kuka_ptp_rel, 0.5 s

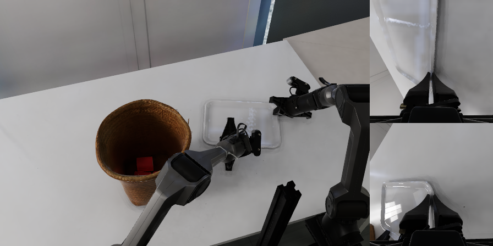R joints -14 119 -60 71 28 -54, 440 -333 17, 51 30 -81, -29 -83 -48, 9. L joints -60 135 -98 41 39 17, 361 -110 16, 57 -9 -81, -77 29 -57, 7. Camera -333 229 1111, 59 -17 -79, -28 -96 0

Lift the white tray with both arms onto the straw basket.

R: PTP_REL {A1 1.92, A2 -12.56, A3 -1.32, A4 -16.33, A5 3.86, A6 22.55}
R: GRIP(0.0)
L: PTP_REL {A1 0.94, A2 -10.17, A3 0.70, A4 -3.90, A5 5.98, A6 9.18}
L: GRIP(0.0)
